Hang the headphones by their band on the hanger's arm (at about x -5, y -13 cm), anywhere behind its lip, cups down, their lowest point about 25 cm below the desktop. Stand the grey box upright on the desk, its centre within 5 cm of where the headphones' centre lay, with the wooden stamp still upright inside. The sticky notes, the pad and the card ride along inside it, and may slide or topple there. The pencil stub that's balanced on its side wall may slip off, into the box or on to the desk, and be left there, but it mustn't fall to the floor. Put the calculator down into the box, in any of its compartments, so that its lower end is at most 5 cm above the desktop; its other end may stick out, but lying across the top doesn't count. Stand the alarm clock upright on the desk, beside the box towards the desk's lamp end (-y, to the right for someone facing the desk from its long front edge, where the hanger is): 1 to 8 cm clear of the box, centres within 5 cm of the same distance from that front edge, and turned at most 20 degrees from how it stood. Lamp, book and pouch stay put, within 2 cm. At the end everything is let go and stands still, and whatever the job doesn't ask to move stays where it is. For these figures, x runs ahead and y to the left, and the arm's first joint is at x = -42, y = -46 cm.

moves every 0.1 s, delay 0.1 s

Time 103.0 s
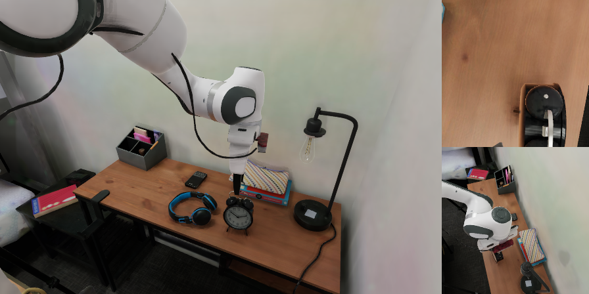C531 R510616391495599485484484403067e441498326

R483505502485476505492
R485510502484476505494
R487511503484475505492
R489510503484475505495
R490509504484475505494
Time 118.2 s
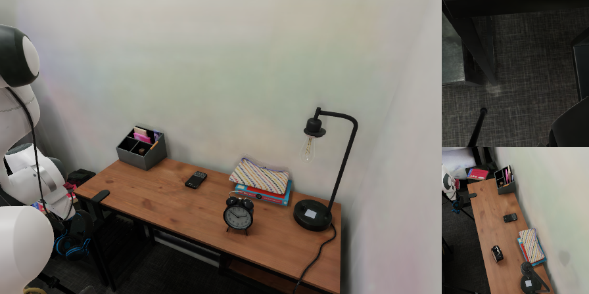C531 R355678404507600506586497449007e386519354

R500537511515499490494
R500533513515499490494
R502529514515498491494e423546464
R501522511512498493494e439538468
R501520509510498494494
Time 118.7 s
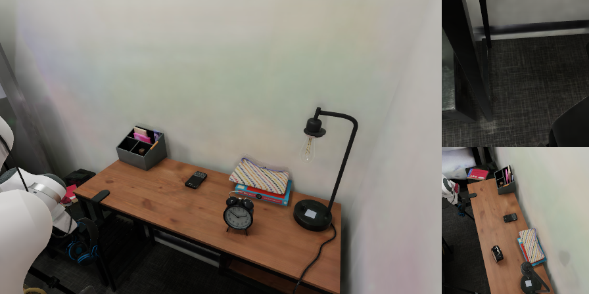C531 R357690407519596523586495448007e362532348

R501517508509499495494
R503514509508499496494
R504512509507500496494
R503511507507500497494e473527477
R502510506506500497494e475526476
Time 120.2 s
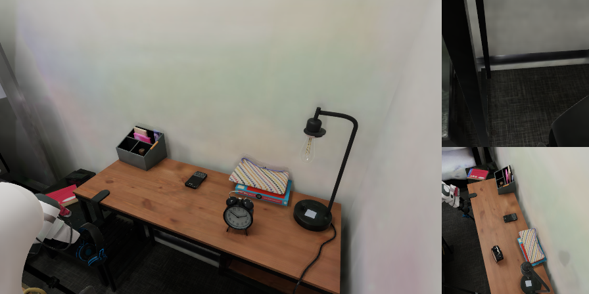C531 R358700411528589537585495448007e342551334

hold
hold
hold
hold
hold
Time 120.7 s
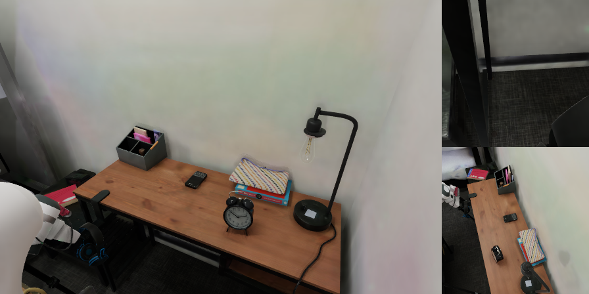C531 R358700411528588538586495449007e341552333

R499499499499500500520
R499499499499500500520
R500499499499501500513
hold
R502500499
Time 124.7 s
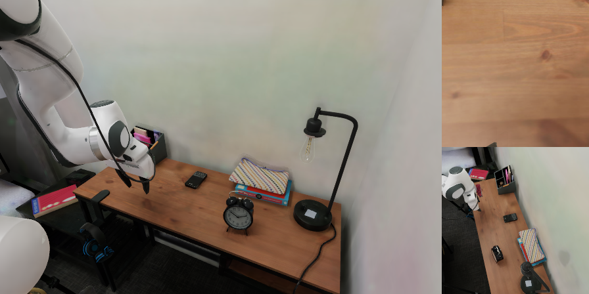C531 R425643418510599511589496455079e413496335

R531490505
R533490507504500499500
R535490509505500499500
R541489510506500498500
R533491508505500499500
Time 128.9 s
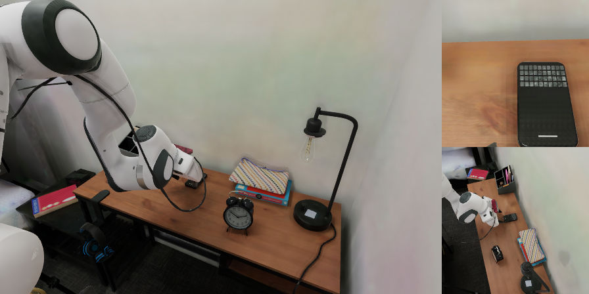C531 R467652437523586545589500455079e424514353

R508526518
R505519514
R503512509
R501507505
R500504502
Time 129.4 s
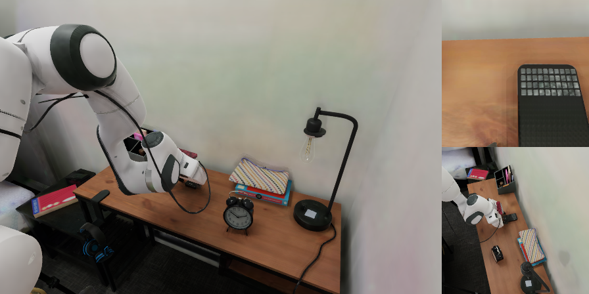C531 R469658442524586546589499455079e426521358

R500502500498499502500
R500502499498499502460
R500503499498499502460
R500503498498499502460
R497501497497499502460e505498498
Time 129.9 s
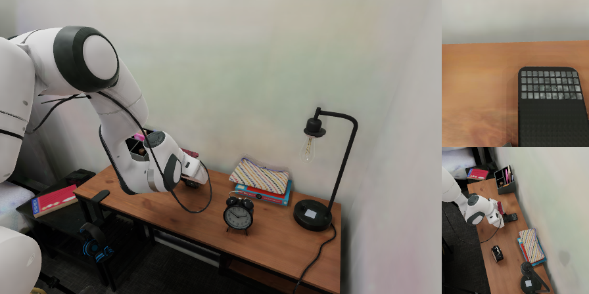C531 R470658442523586546589500455057e427521358

R497501497498499501460
R498501497498500501460
R498488496
R498476496
R498476496
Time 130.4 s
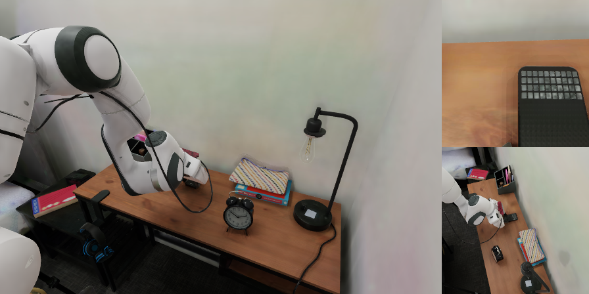C531 R470657442522587545590501456057e428521358

R499478496
R498484494
R497490492
R497492491
R497493492
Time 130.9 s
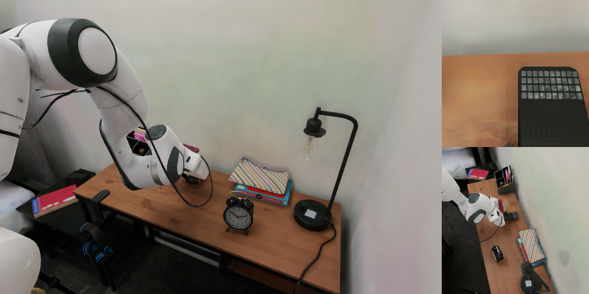C531 R470653443522587545590500456057e428518356

R498492493
R499493495
R500495497
R500498499
hold
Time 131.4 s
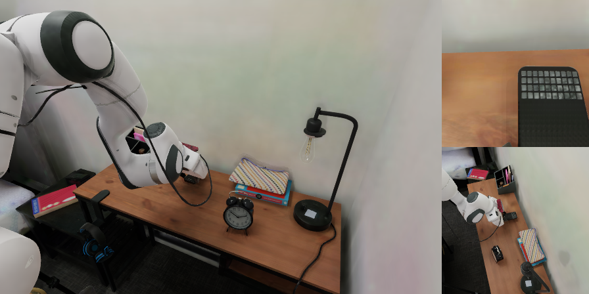C531 R469651441522587544590500456057e427516354

R500502501
R500502502
R500502502
R500502502
R500502502
R500502502
R500502502
R500502502
R501502502
R501502502
R501502502
R501501502
R501500502
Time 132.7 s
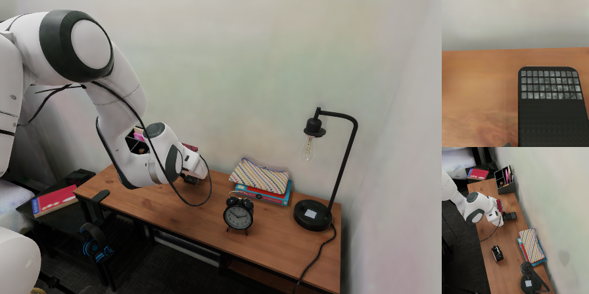C531 R469652441522587544590500456057e427516354

R501500502
hold
hold
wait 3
R500493500497495499490
R500486500495490497490
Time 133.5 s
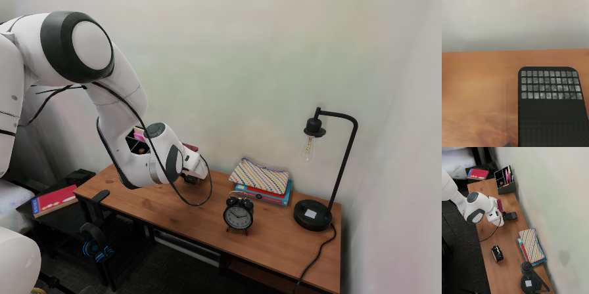C531 R469652442522587544590500456057e428516354

R499477499491484496490
R500468498488480494490
R496463498486477493490
R493461499486475492490
R486464500486475491490
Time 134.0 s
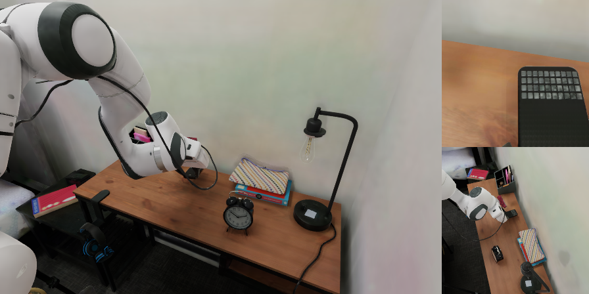C531 R468646443519591538596490474057e431512350

R481468501487474490490
R477472503487474489490
R475475504487474489490
R475476505487474489490
R475477505487474488490
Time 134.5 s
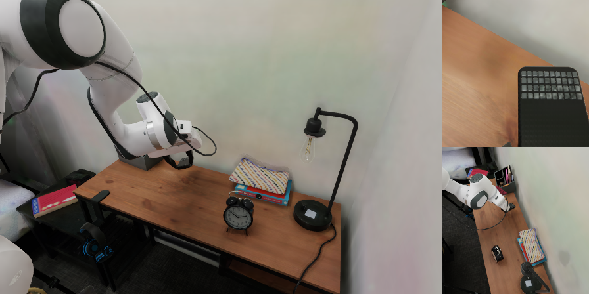C531 R460636446521593529597476509057e429506344

R474476506487474488490
R474476506487475487490
R474476507488475487490
R474476507488475486490
R473477507488475486490
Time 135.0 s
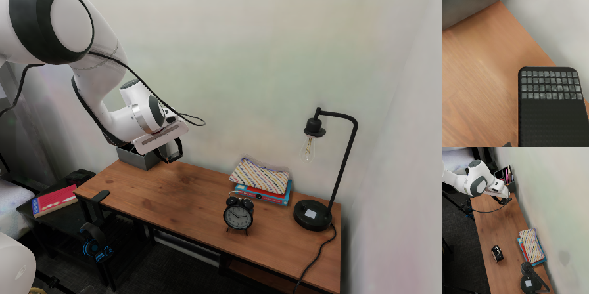C531 R452630450526594523587466537057e425504343

R473477508488475485490
R473478508489475485490
R473478509489475485490
R473478508490475484490
R473478509490476484490
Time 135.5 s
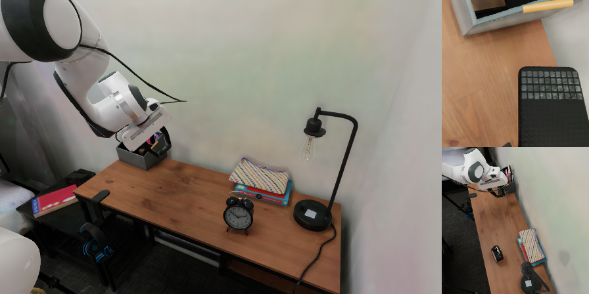C531 R440624455538590522562458566057e419503344

R473478509490476483490
R472479509491476483490
R472480510491476483490
R471481510491476482490
R471482510491477482490
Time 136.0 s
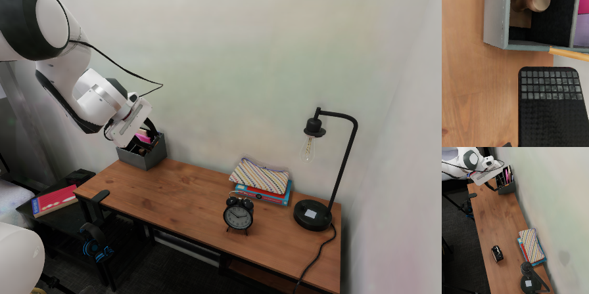C531 R430618460549583526532455583057e413503344

R471483511492477482490
R470484513492477482490
R470485513492477481490
R470487514492477481490
R469488514493477481490
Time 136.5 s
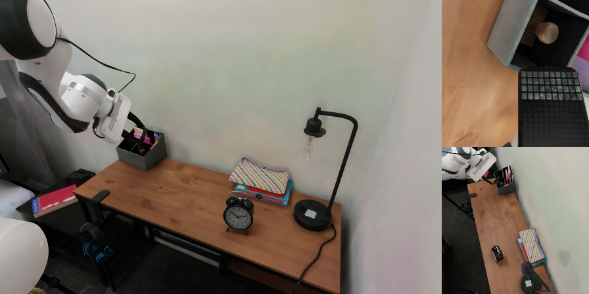C531 R420612464557574535501457590057e408503344

R469488515494478480490
R468489515494478480490
R467489515495479479490
R467490516495479479490
R467491516496479479490
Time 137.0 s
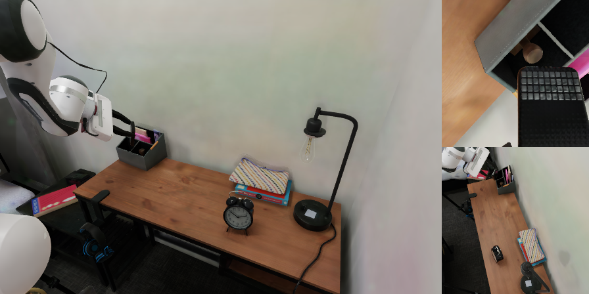C531 R408608469562562548467464587057e403505346

R467491516497479479490
R467492516498479478490
R468493516498480478490
R470496516498480478490
R472498516499481478490
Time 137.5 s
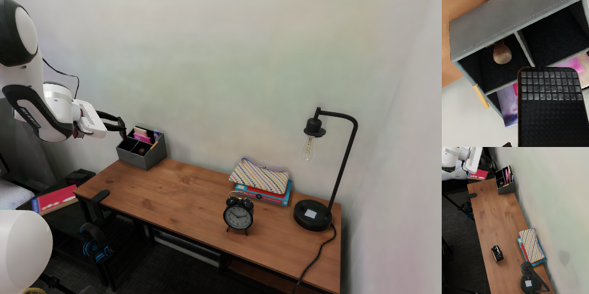C531 R393605476560545566435478573057e397507347

R481500512499486484490
R488506510499487485490
R492509509500488485490
R494510508500488485490
R495509505499492489490
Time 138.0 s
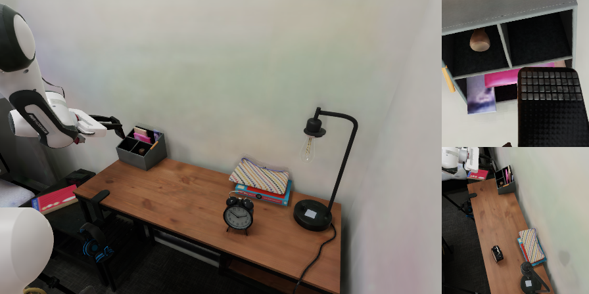C531 R388606480555534577421489561057e394510349

R497509502500494492490
R498507502500495493490
R499507502501495494490
R500508501501495494490
R500509500501495495490
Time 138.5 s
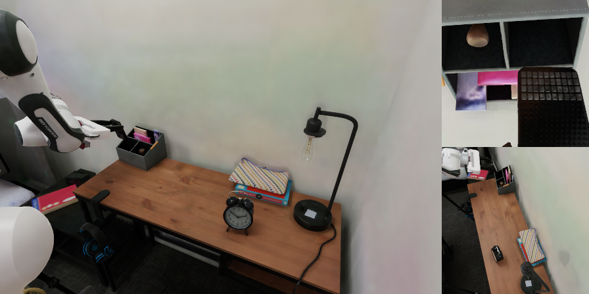C531 R388610482550529581415497553057e393512351

R499509499501496495490
R499506498501497497490
R498503497
R499501497
R499500496
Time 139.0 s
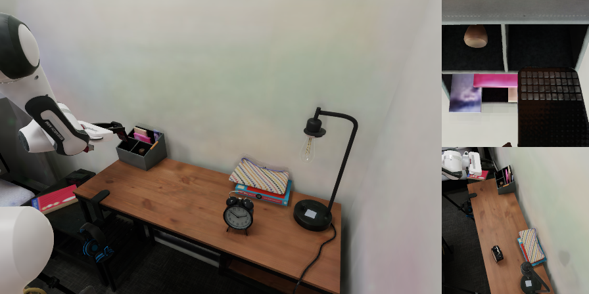C531 R388612482548527583414500550057e392514352

R499500496
R499500496
R500500496
R501500497
R501500498
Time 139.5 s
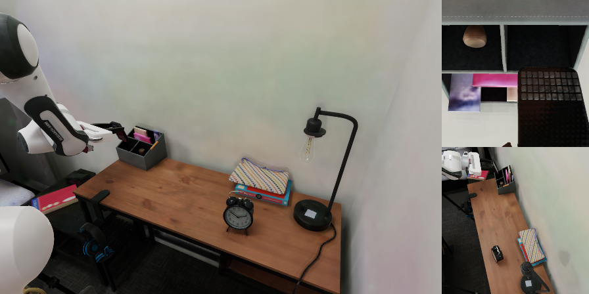C531 R387612482548526584413500550057e392514352

R501499499
hold
hold
hold
hold
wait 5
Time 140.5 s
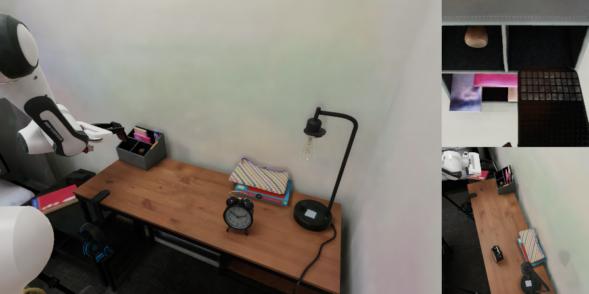C531 R388612482548526584413500550057e392514352

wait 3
R501511502
R502520505500499500490
R503530508
R504537511
R504541513
R502538516
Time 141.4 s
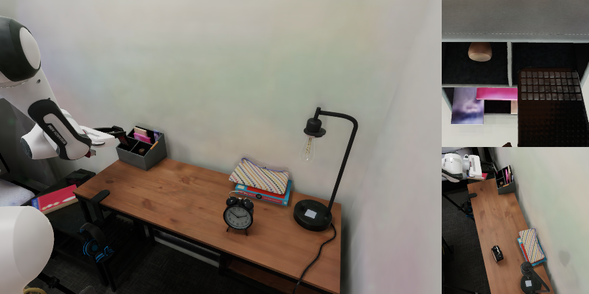C531 R389618481548526584413500549057e391516354

R501531517
R501526516
R501522516
R501520514
R501518514
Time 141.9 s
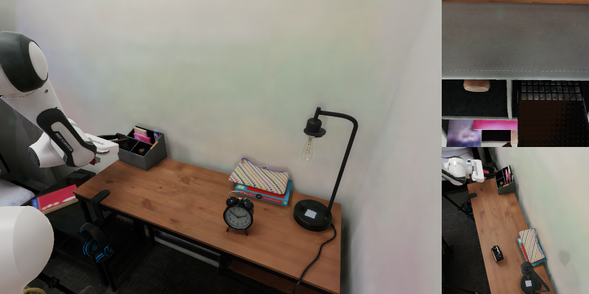C531 R390627483547526584413501549057e390522358

R501515512
R501514512
R501515511
R501516511
R501516511
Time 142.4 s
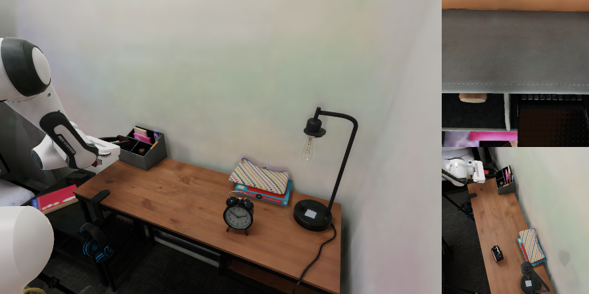C531 R390630484547526584413501549057e389525359

R501513511
R501511510
R501509509501500500516
R501508509500500500516
R501508508500500500512
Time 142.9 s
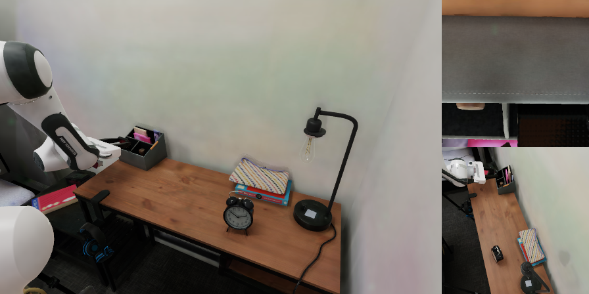C531 R390631485547526584413501549064e389526360

R501509507
R501509505
R500507503
R500503501
hold
